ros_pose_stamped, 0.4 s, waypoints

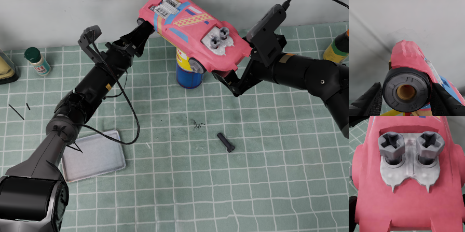R 439 -106 249, 55 53 -65, 69 -72 0, 93. L 535 75 226, 73 -68 3, -35 -35 87, 43. Camera 91 49 953, 32 -3 -95, -10 -100 0
right_pose: {position: {x: 0.4390, y: -0.1057, z: 0.2491}, orientation: {x: -0.844, y: -0.336, z: -0.388, w: 0.157}}
right_gripper: {position: 0.0925}
left_pose: {position: {x: 0.5353, y: 0.0748, z: 0.2263}, orientation: {x: 0.690, y: 0.107, z: 0.445, w: 0.561}}
left_gripper: {position: 0.0431}

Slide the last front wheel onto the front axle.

right_pose: {position: {x: 0.4389, y: -0.1055, z: 0.2491}, orientation: {x: -0.844, y: -0.336, z: -0.388, w: 0.157}}
right_gripper: {position: 0.0886}
left_pose: {position: {x: 0.5361, y: 0.0747, z: 0.2278}, orientation: {x: 0.689, y: 0.108, z: 0.446, w: 0.562}}
left_gripper: {position: 0.0581}
